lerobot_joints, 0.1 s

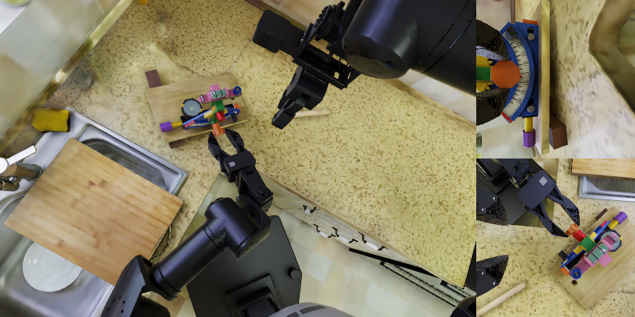R joints 48 -161 -49 -73 -105 71 33, 501 -157 276, -2 14 -99, 71 -69 -11, 42. L joints -43 15 -72 -94 -114 -17 -77, 548 -38 101, 88 6 -47, -1 99 12, 38. Camera 363 79 799, 13 -20 -97, -36 -92 14
{"right_j1.pos": 48.3, "right_j2.pos": -160.8, "right_j3.pos": -48.9, "right_j4.pos": -73.4, "right_j5.pos": -105.5, "right_j6.pos": 70.6, "right_j7.pos": 32.8, "right_grip.pos": 46, "left_j1.pos": -43.2, "left_j2.pos": 15.0, "left_j3.pos": -71.6, "left_j4.pos": -94.0, "left_j5.pos": -114.5, "left_j6.pos": -17.3, "left_j7.pos": -77.1, "left_grip.pos": 41}

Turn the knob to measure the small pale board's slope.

{"right_j1.pos": 48.3, "right_j2.pos": -160.8, "right_j3.pos": -48.9, "right_j4.pos": -73.4, "right_j5.pos": -105.5, "right_j6.pos": 70.6, "right_j7.pos": 32.8, "right_grip.pos": 47, "left_j1.pos": -39.8, "left_j2.pos": 17.7, "left_j3.pos": -69.3, "left_j4.pos": -96.5, "left_j5.pos": -114.2, "left_j6.pos": -10.4, "left_j7.pos": -71.8, "left_grip.pos": 35}
